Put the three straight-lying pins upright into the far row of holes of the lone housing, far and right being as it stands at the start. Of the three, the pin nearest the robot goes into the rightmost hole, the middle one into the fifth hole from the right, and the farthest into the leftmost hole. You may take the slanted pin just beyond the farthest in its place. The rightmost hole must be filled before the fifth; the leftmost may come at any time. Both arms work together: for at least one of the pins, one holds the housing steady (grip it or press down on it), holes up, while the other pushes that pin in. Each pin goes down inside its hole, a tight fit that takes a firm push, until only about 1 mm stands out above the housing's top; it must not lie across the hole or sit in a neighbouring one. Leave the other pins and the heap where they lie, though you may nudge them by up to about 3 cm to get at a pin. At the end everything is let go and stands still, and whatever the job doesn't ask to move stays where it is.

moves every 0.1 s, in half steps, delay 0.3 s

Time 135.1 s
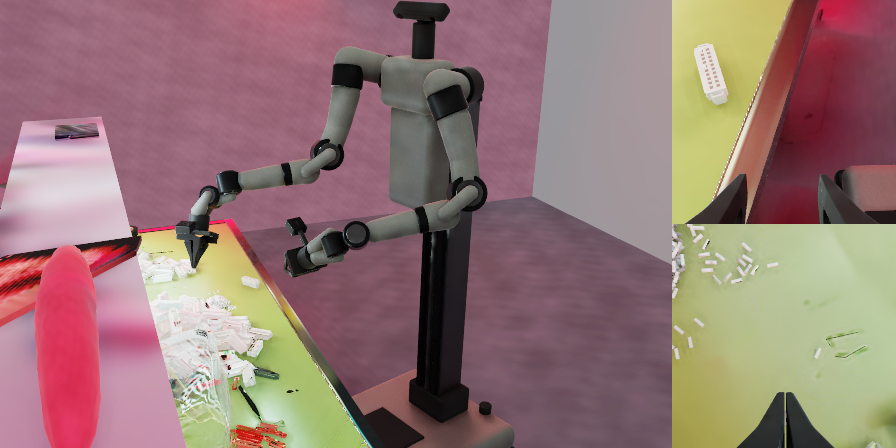C520 R401692694488587453402498522001e494624735 L469687680453558567581499558032e577627656

R534490508479512524500e561544578
R558494496477512518500e566536579
R576496489476510512500e566530579
R594496481476508505500e567522575
R603498482477506498500e565514571
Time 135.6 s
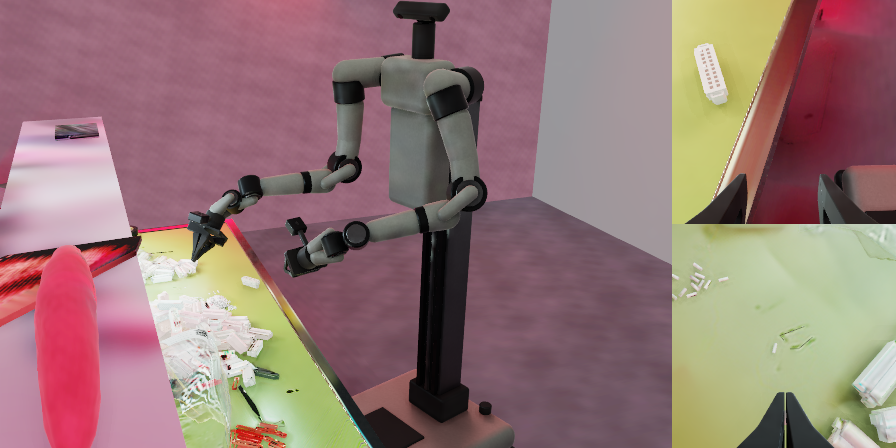C520 R403689698459571443410479539001e507637752 L469687680453558567581499558032e577627656

R608498479478506493500e561506565
R603498482480506490500e554502558
R598498483482504487500e547498550
R583498489487504488500e537496540
R563496492492504491500e529494532
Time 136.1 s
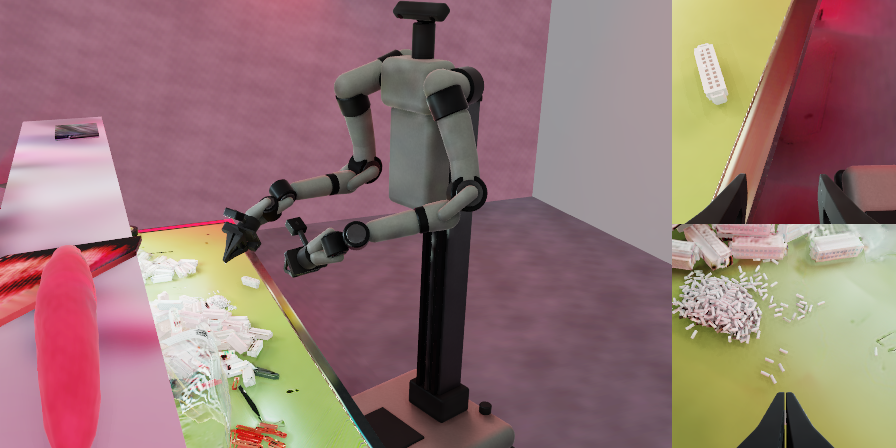C520 R426687691454556431413489548001e522641769 L469687680453558567581499558032e577627656

R538498496495502494500e517496518
R514498501e506496509
R504496501
R500496500
hold
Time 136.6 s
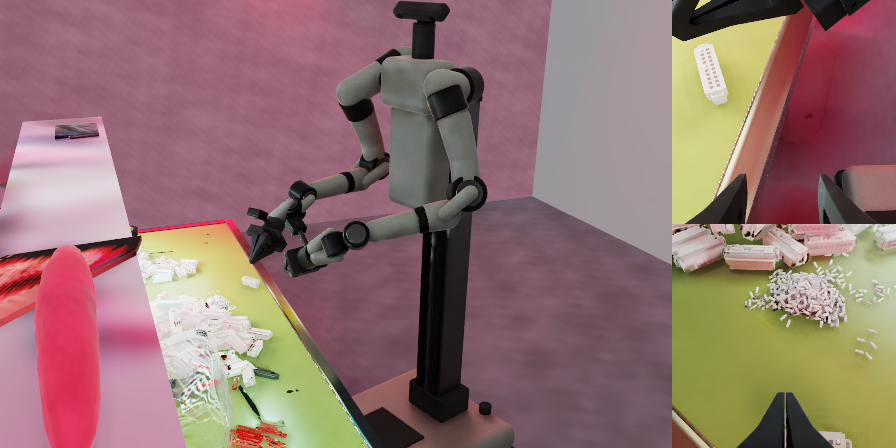C520 R442686688457553427414501551001e530641776 L469687680453558567581499558032e577627656

hold
hold
hold
hold
hold
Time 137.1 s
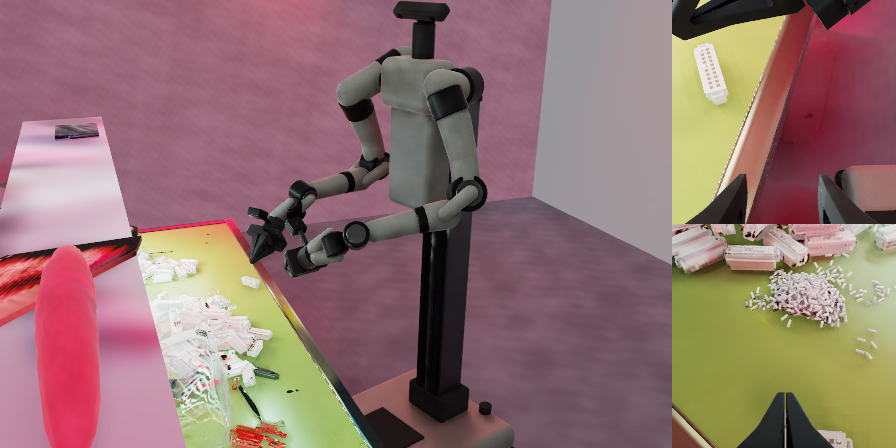C520 R442686688457553427414501551001e530641777 L469687680453558567581499558032e577627657

R505508504488504509500 L475514506502496501500
R507516510477508518500 L449530514503492502500
R514528515483508510500 L454520515505492504500
R511528518483508510500 L449512514504492505500
R503510510474508518500 L445518506502490504500
R502516511480508513500 L457520510503492502500
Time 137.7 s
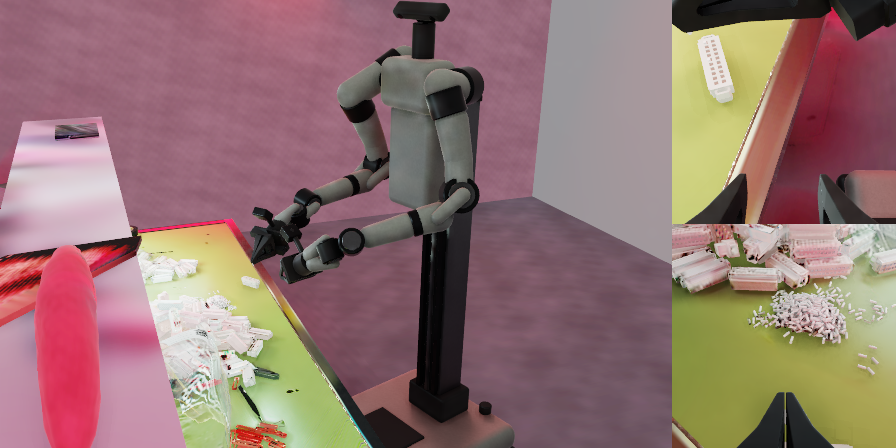C520 R444688688452542423415500552001e533641777 L464692682451557566580498560032e572629660

R509522512485508506500 L460510513502494504500
R501508508486508509500 L462508504502494504500
R498508509486506509500 L468510506
R500508507490504507500 L472506507500496503500
R496502505491504506500 L475502504
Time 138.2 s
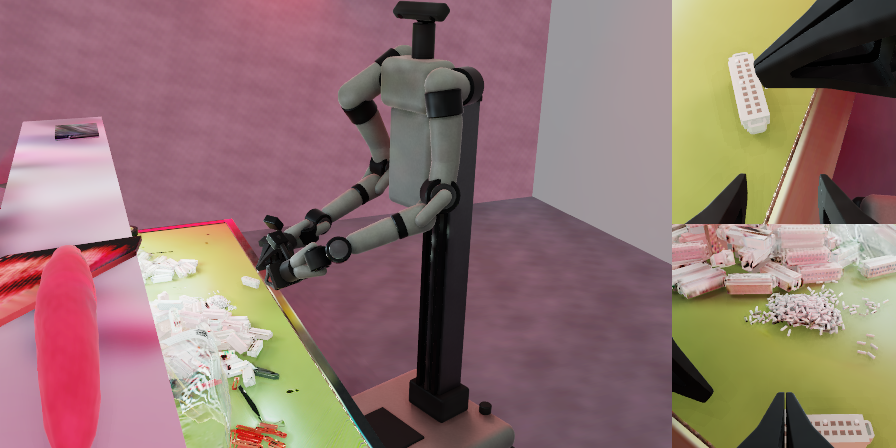C520 R446692691445524420418500557001e538642774 L454697684446555564576498565032e562631666

R497496500492502504500 L482500501
R495502496 L484500501
R496506492 L486500502
R496504489 L488500506
R496500489 L489500504
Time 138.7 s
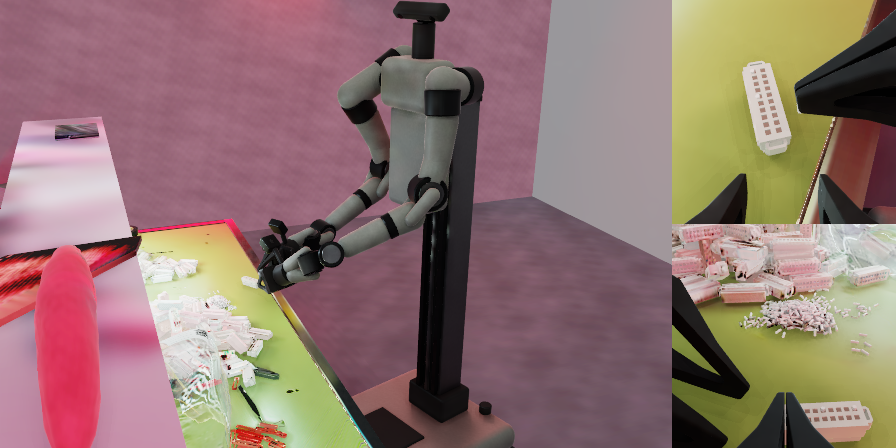C520 R446694692441515421420500560001e538642771 L450700686445554564575498567032e555630669

R497502490 L490500503
R498500493 L493498500
R498498496 L494494498
R497496498 L495494494
R498496499 L496496495
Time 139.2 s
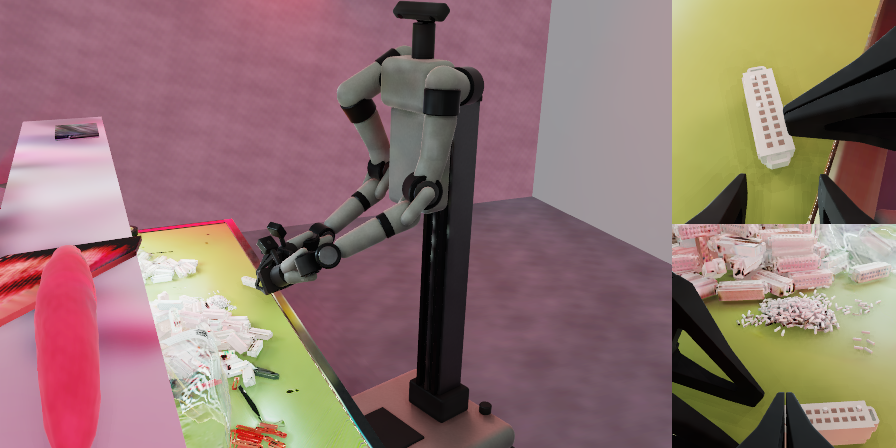C520 R445695691441515421420501560001e536643769 L448702687445554564575498567032e552629670

L496496495
L497496498
L497496498
L497496498
hold
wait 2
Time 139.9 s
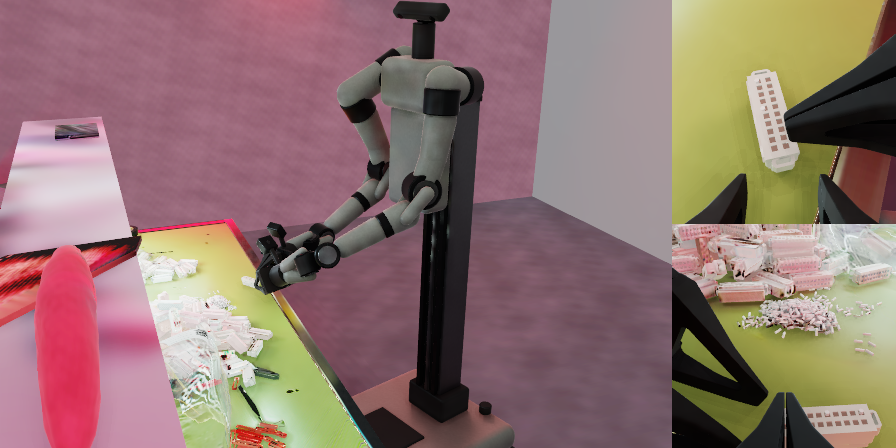C520 R445695690441514421420501560001e536643769 L447701687444554563574499567032e552629670

hold
R498498499 L498502506
R500500497 L494504508
R498500496 L493504510
R497498498 L491502508
R497498498 L491500508
R497498498 L492502507
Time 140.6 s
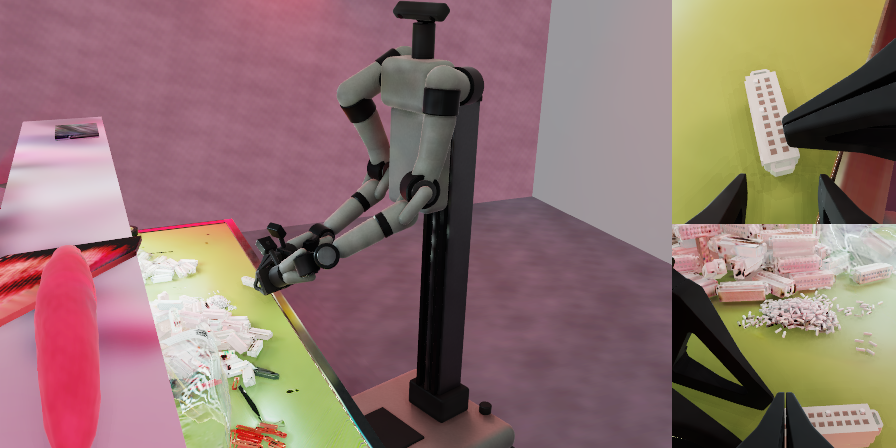C520 R445696690441514421420501560001e536643768 L447702688444554563574499567032e550629671

R497498498 L494500505
R497498498 L496498502
L496496502502498501494
R498500499 L500498500500498500494
L502498501500500500488
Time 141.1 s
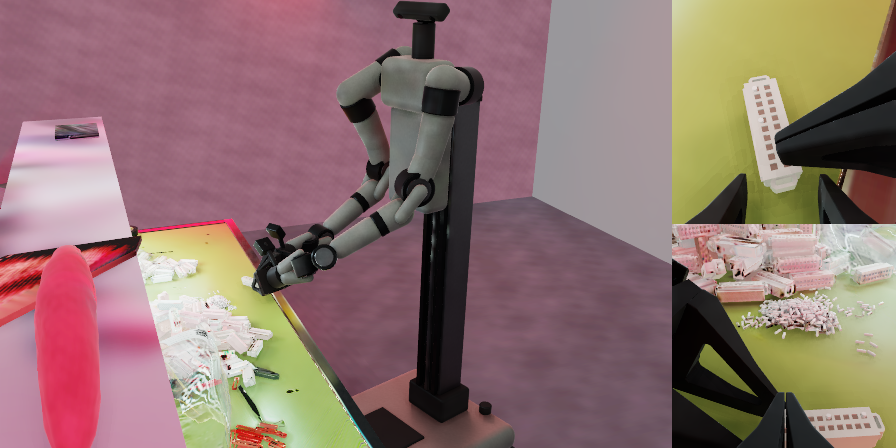C520 R445696689441514421420501560001e535643768 L445703689444554563574499567032e548628672

R498498499 L502498501500500500488
R497496498 L503506502500500500488
R498498499 L506512499500500500490
L507516500501500498494
L507512500500500497494
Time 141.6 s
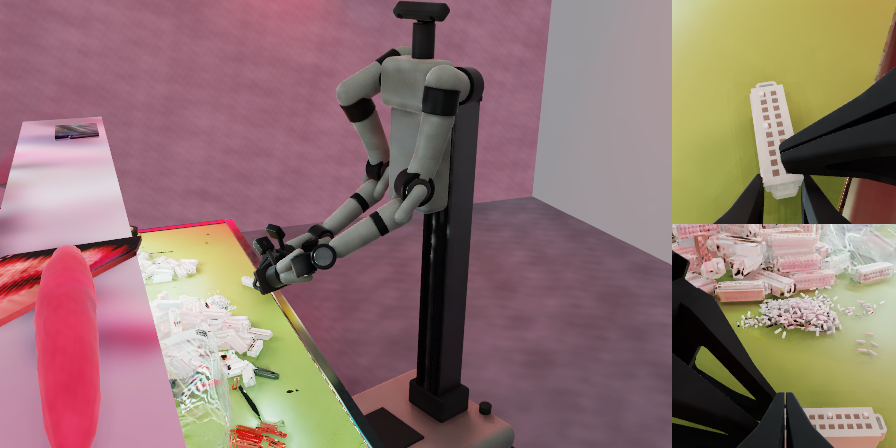C520 R445696689441514421420501560001e535643768 L445703689443553563574500568017e547628672

L508512499498500496494
L508510499498500496504
L508510499
L510510497
L510510497
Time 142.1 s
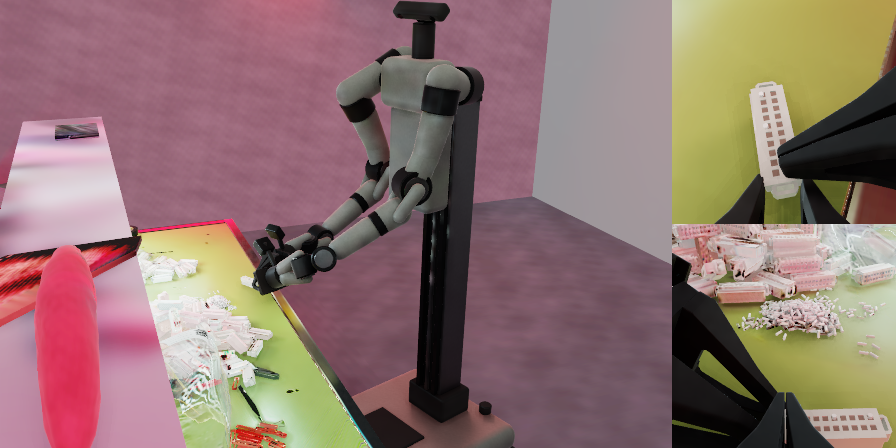C520 R444696689441514421420501560001e534643767 L444703689442552563574501567016e546627672

L510510497
L508510499
L508510499
L507510498
L508510499
L508510499
L508510499
R498498499 L508510499
R497498498 L510510500
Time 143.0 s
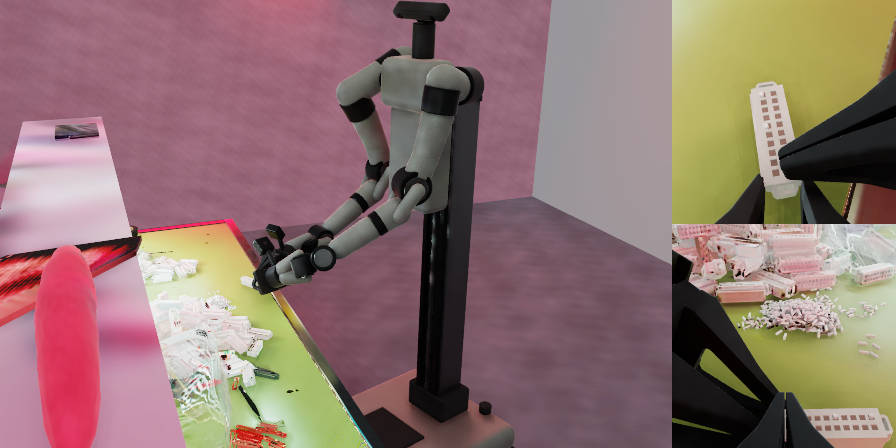C520 R444696689441514421420501560001e534643767 L444703689442552563574501567016e546627672

R494498498 L508508499
R494496498 L508508499
R496498499 L508510499
R494498501 L508508499
R494498501 L508508499
R496496502 L510510497
L510508497
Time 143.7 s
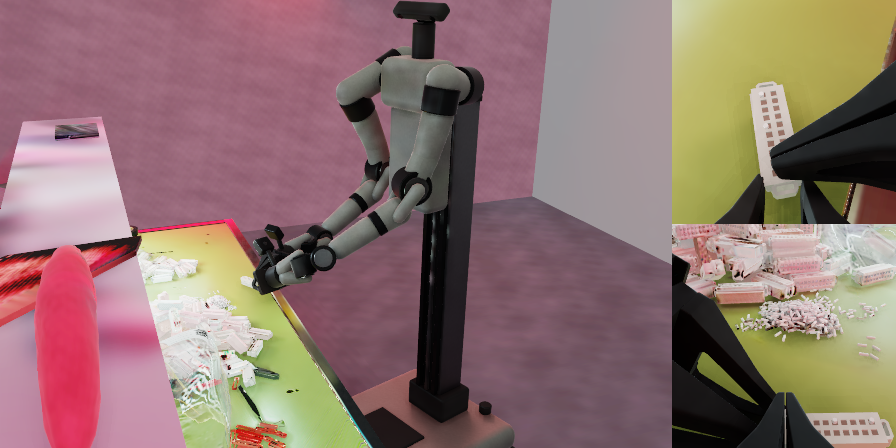C520 R444696688441514421420501560001e534643767 L444703689442552563574501567016e546627672

L508508499
L508508499
L508510499
L508510499
L508508499
L508508499
L510508500
L509508502
L508508499
L508508499
R500500497 L508508499
L508508499
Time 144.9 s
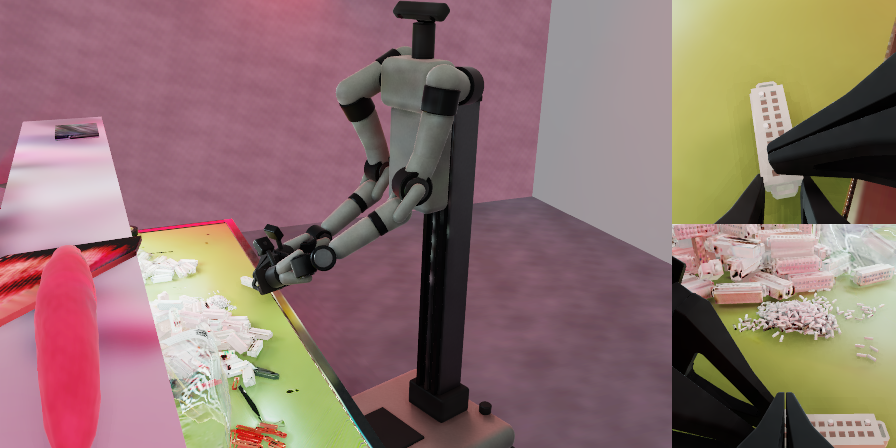C520 R443696688441514421420500560001e533643767 L444703689442552563574501567016e546627672

R500504497 L508508499
R500506497 L508508499
R501506498 L508508499
R500504500 L507508500
L509508502
L507508500
L508508499
L507508500
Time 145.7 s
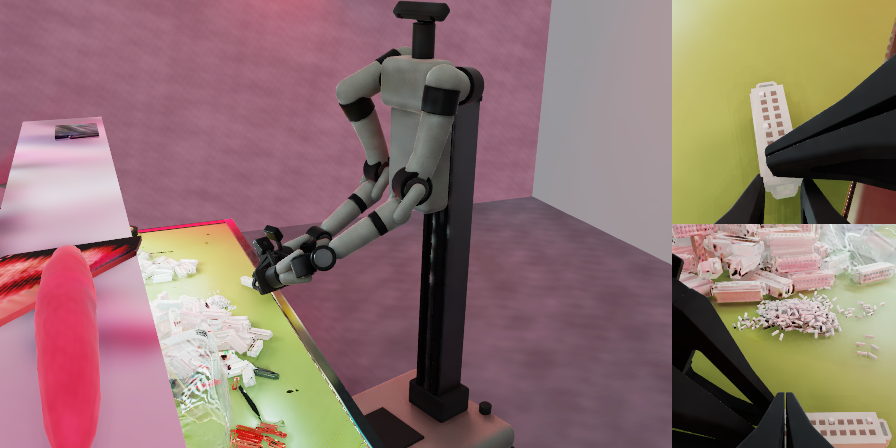C520 R443697688441514421420501560001e533643766 L444703689442552563574501567016e546627672

L507508500
L509508502
L509508502
L508508499
L508508499
L507508500
L508508499
L509508502
L509508502
L508508499
R503502500 L508508499
R503504500 L508508499
R503504502 L508508499
R503506502 L507508500
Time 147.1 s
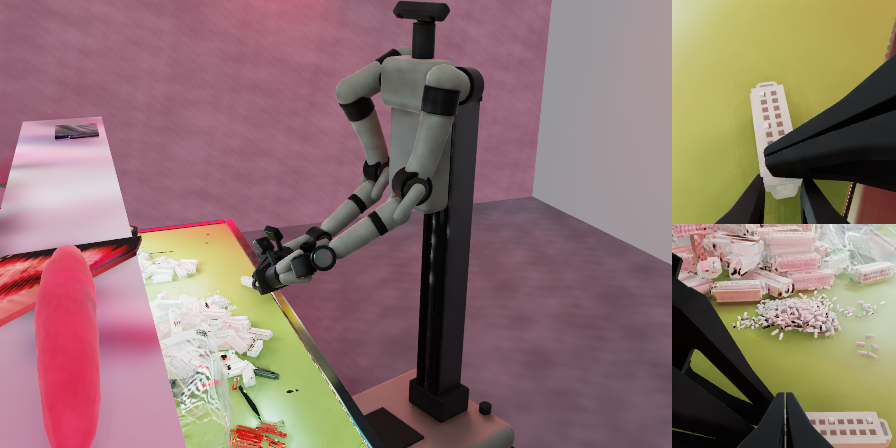C520 R443697688441514421420501560001e533643766 L444703689442552563574501567016e546627672

R503506502 L507508500
R503508502 L507508500
R505510504 L507508500
R504512505 L509508502
R505512504 L507508500
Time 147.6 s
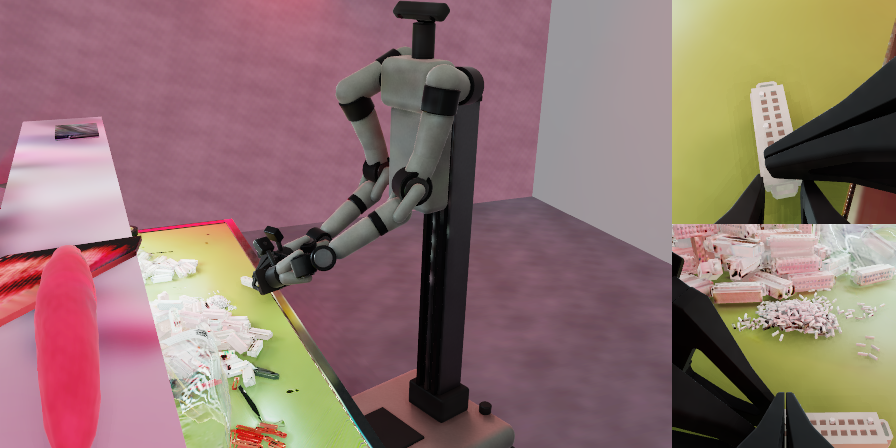C520 R443697688441513421420500560001e532643766 L444703689442552563574501567016e546627672

R505512504 L507508500
R505510504 L509508502
R505510504 L509508502
R505510504 L508508499
R505510504 L508508499
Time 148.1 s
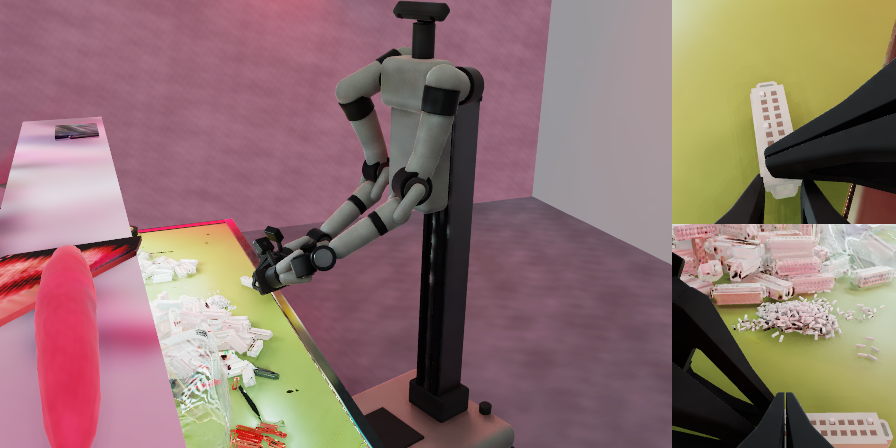C520 R443697688441512420420500560001e532643765 L444703689442552563574501567016e546627672

R505510504 L507508500
R505510504 L507508500
R505510504 L509508502
R505510504 L509508502
R505510504 L507508500
R505510504 L508508499
R505510504 L509508502
R506512505 L507508500
R508514506 L508508499
R508514506 L509508502
R508514506 L509508502
R508514506 L508508499
R508514506 L508508499
R508514506 L507508500
R508514506 L507508500
R508514506 L509508502
R508514506 L507508500
R508514506 L507508500
R508514506 L507508500
R508514506 L509508502
R508514506 L509508502
R508514506 L507508500
R508514506 L508508499
R508514506 L509508502
R510516507 L507508500
R511518508 L508508499
R510518507 L509508502
R511518506 L509508502
R511518506 L508508499
R510518507 L508508499
R510518507 L508508499
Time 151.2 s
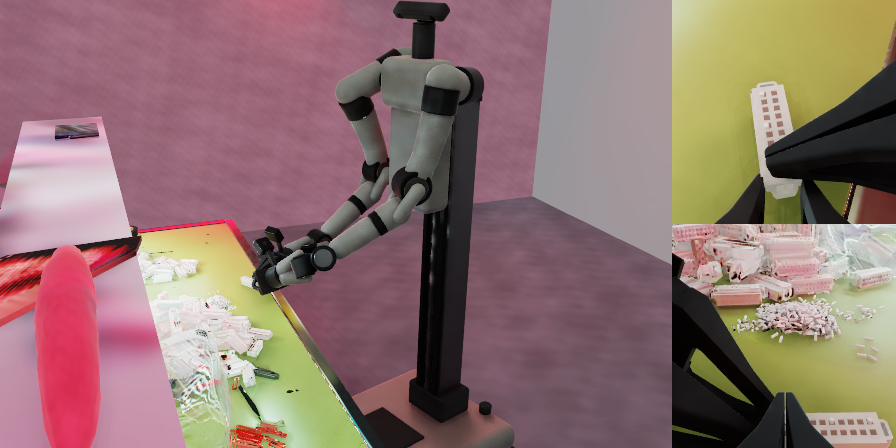C520 R443697688440511421420500560001e532643765 L444703689442552563574501568016e546627672

R510518507 L507508500
R510518507 L507508500
R511518506 L509508502
R511516506 L509508502
R510518507 L507508500
R510518507 L508508499
R510516507 L509508502
R511518506 L507508500
R511518506 L508508499
R510518507 L509508502
R508514506 L507508500
R506510505 L508508499
R506506505 L509508502
R505504504 L509508502
R503500502 L508508499
R500496503 L508508499
R499494502 L508508499
R499490502 L507508500
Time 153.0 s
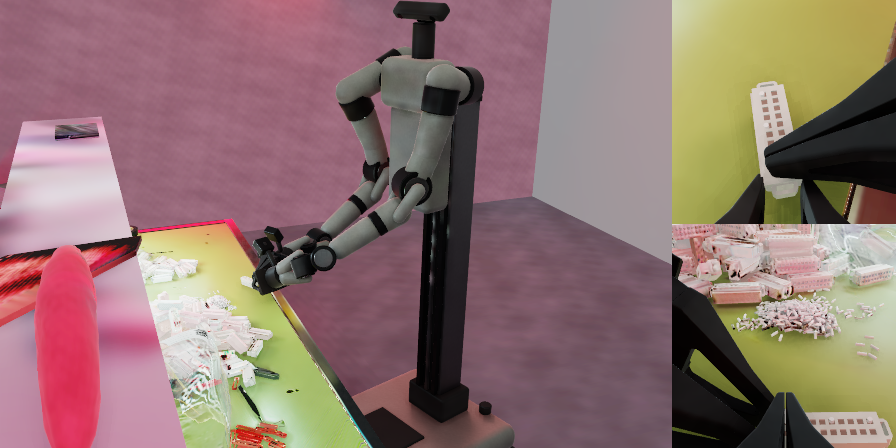C520 R443697688440513421420501560001e532643765 L444703689442552563574501568016e546627672

R499490502 L509508502
R498492503 L509508502
R498494503 L507508500
R499494502 L508508499
R499492502 L509508502
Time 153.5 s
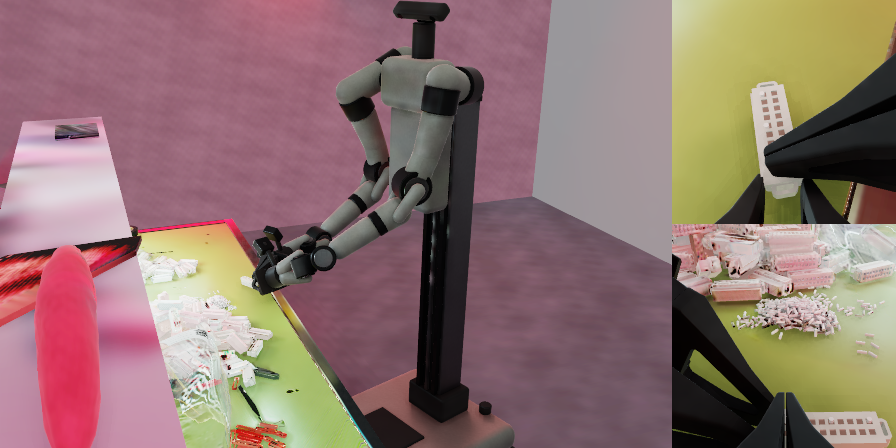C520 R443697688441514421420501560001e533643766 L444703689442552563574501568016e546627672

R499492502 L509508502
R498494503 L508508499
R499494502 L508508499
R500494500 L507508500
R498494499 L507508500
R497494498 L509508502
R498496499 L509508502
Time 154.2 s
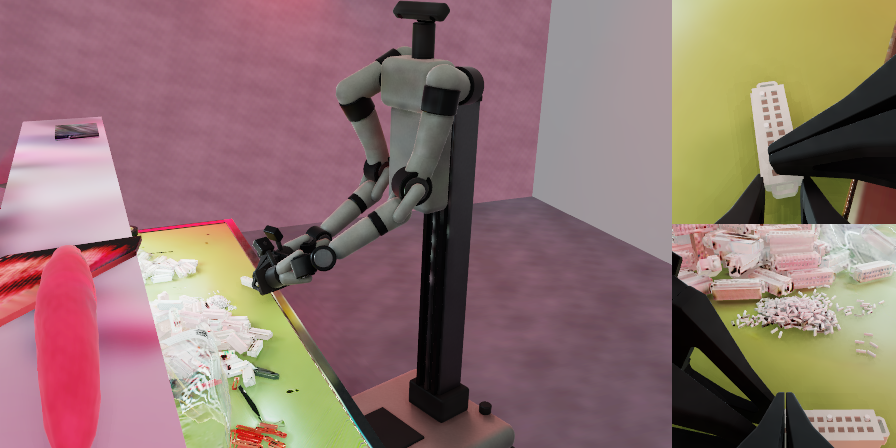C520 R443697689441515421420500560001e533643766 L444703689442552563574501568016e546627672

R497496498 L507508500
R498496499 L508508499
L509508502
R500496500 L509508502
R498494499 L508508499
R498496499 L508508499
L508508499
R500502500 L507508500
R501502498 L507508500
L509508502
L509508502
L507508500
L508508499
L509508502
L509508502
L508508499
L508508499
L508508499
L507508500
L507508500
L509508502
L509508502
L507508500
L508508499
L509508502
R501498498 L509508502
L508508499
R503498500 L508508499
L508508499
L509508502
L509508502
L508508499
L508508499
L508508499
L507508500
L507508500
L509508502
L509508502
L507508500
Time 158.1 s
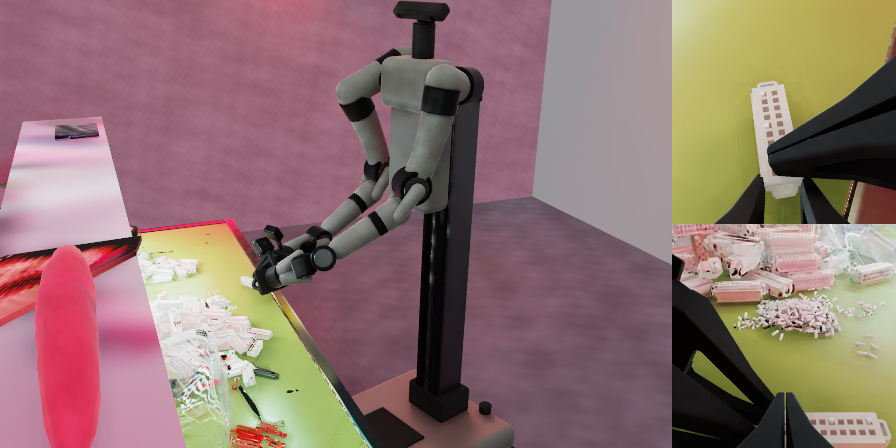C520 R443697688441514421420500560001e533643766 L444703689442552563574501568016e546627672

L508508499
L509508502
L507508500
R498502499 L508508499
R498504499 L509508502
R500504500 L509508502
R500504500 L507508500
R498502499 L508508499
L509508502
L509508502
L508508499
L508508499
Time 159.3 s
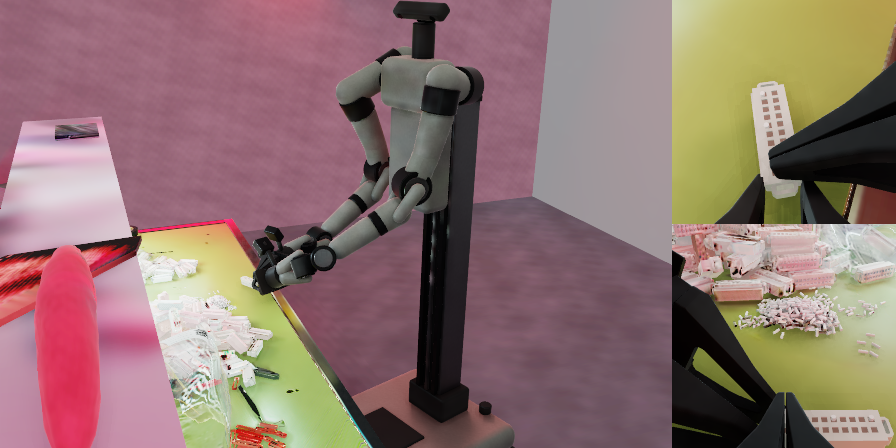C520 R443697688441514421420501560001e533643766 L444703689442552563574501568016e546627672

L507508500
L507508500
L509508502
L509508502
L507508500
L508508499
L509508502
L509508502
L507508500
L507508500
R502500501 L509508502
L509508502
L509508502
L507508500
L507508500
L509508502
L509508502
L509508502
L507508500
L507508500
L509508502
L509508502
L509508502
L507508500
R502502501 L507508500
R502504504 L509508502
R505504504 L509508502
R505508504 L509508502
R506508505 L507508500
R506510505 L507508500
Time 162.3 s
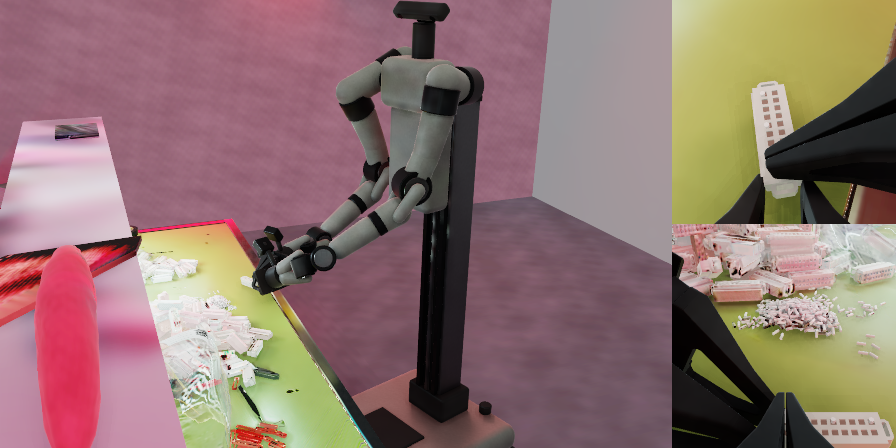C520 R443697688441514421420500560001e533643766 L444703689442552563574501568016e546627672

R506510505 L509508502
R508510503 L509508502
R508510503 L509508502
R505510504 L507508500
R505510504 L507508500
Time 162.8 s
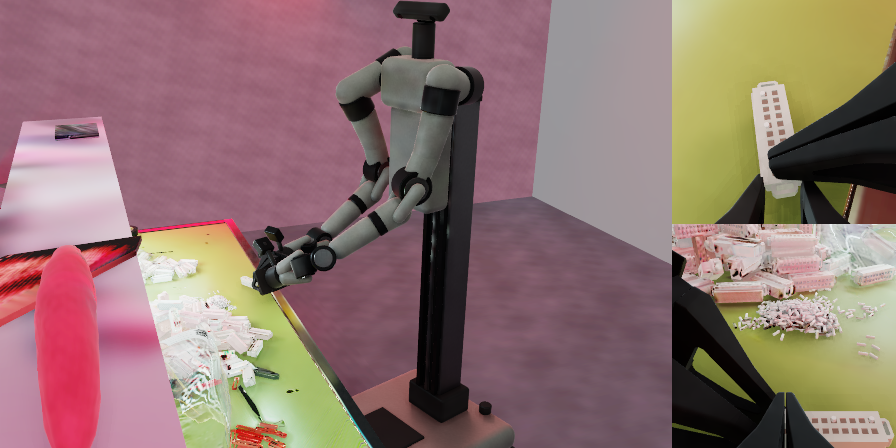C520 R443697688441513421420500560001e532643766 L444703689442552563574501568016e546627672

R505510504 L509508502
R505510504 L509508502
R506508502 L509508502
R506508502 L507508500
R506508502 L507506500
R504508501 L509506502
R504508501 L507506500
R504508501 L507506500
